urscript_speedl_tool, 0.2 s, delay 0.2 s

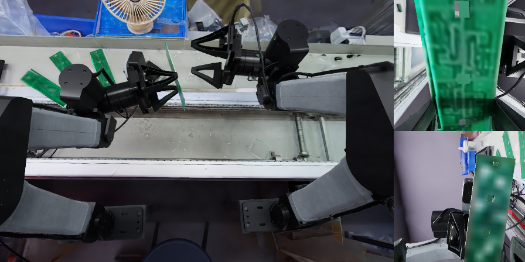R 12 373 296, -100 0 9, 0 100 0, 87. L -44 404 249, 96 0 30, -4 -99 12, 46. Camera 682, 3 95 31, 100 -3 0

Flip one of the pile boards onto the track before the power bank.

speedl(in_tool([0.000, 0.000, 0.000, 0.00, 0.00, 0.00]), a=5) # right
rq_move(26) # right
speedl(in_tool([0.002, -0.001, -0.001, -0.01, 0.01, 0.01]), a=5) # left
rq_move(147) # left
